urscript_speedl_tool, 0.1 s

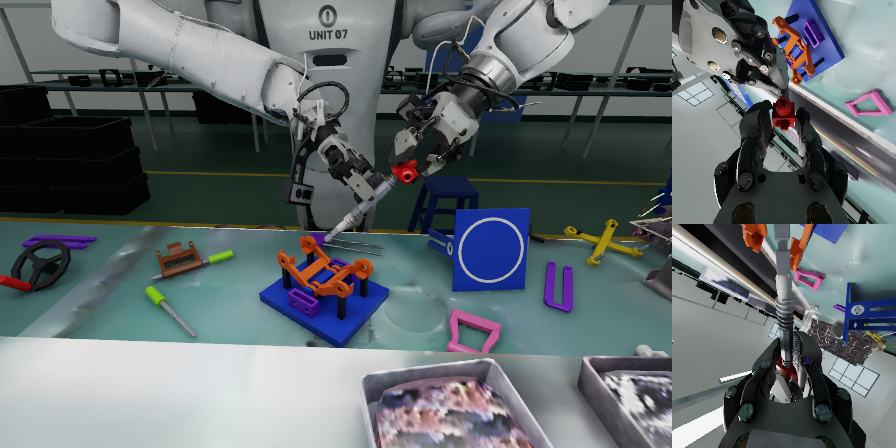R 56 206 459, 53 52 -66, 49 45 75, 16. L 106 160 457, -66 71 -25, 74 67 -2, 30. Camera 394, 0 49 87, 100 0 0

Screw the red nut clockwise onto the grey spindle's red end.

speedl(in_tool([-0.003, 0.003, -0.002, 0.00, 0.00, 0.00]), a=5) # right
rq_move(255) # right
speedl(in_tool([0.002, 0.004, -0.003, 0.17, -0.01, 0.67]), a=5) # left
rq_move(255) # left
